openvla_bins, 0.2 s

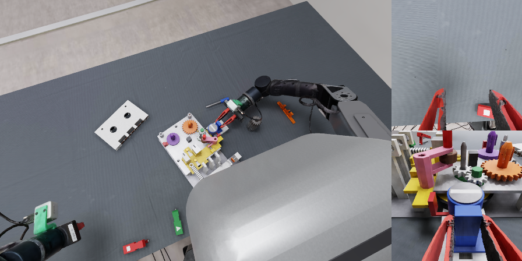R 97 -27 780, -77 64 2, -61 -74 30, 21. L -339 274 533, 0 12 99, 92 -38 5, 36. Camera 773, 0 -38 -93

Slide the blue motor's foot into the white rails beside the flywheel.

128 128 128 128 128 128 0 128 128 128 128 128 128 95
